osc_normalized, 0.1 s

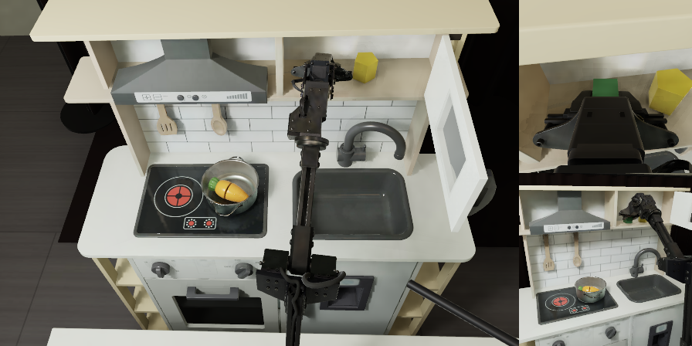R 446 -83 290, 87 -17 -46, -20 -98 -1, 26. Camera -200 12 830, 61 3 -79, -2 -100 -5

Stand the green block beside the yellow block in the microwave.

[0.005, 0.000, -0.011, 0.000, 0.000, 0.000, 1.00]
